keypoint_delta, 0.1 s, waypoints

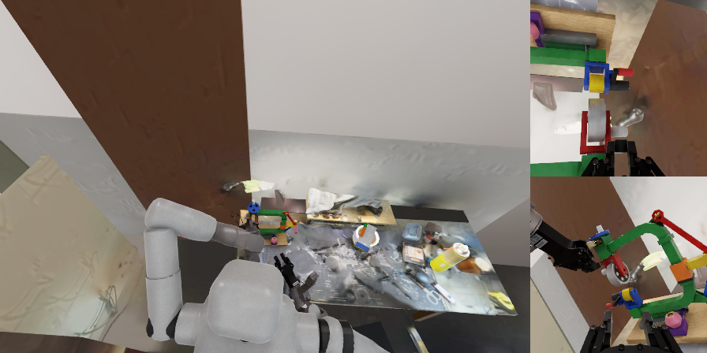R 89 1061 423, -47 -23 85, 71 47 52, 36. L -59 980 545, -15 74 66, -98 -3 -19, 14. Camera 1193, 2 76 65, 100 -2 0

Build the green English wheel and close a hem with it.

R500500500497497497503501502 L500500500487499499513500504
